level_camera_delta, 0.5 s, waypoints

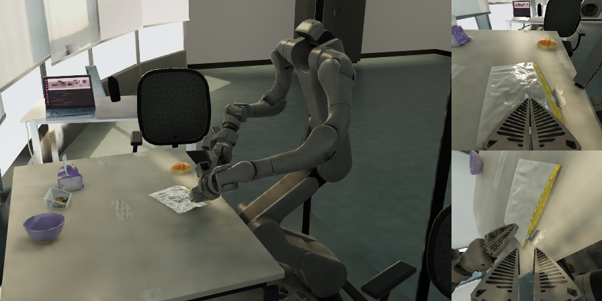R -53 780 1767, -27 65 -71, 23 76 61, 30. L -127 814 1689, -38 58 73, 89 0 46, 0. Camera 834, 0 34 94, 100 0 0

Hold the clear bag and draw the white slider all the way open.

R500500500500500500499 L500502504501500501500
